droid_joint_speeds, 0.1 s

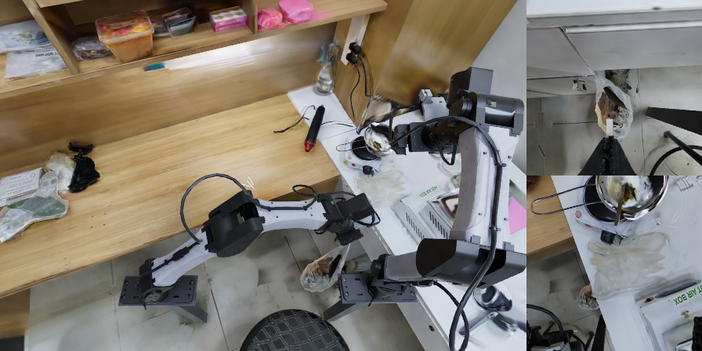R joints -14 78 100 -85 -5 -13, 276 -361 308, 45 -1 -89, -1 -100 1, 94. L joints -74 142 115 -31 -1 -1, 169 -264 16, 15 -49 -86, -96 -29 -1, 2. Camera -162 17 857, 54 -1 -84, -1 -100 0

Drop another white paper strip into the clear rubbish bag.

[0.00, 0.00, 0.00, 0.00, 0.00, 0.00, 0.00, 0.00, 0.01, 0.01, -0.01, 0.00, 0.00, 1.00]
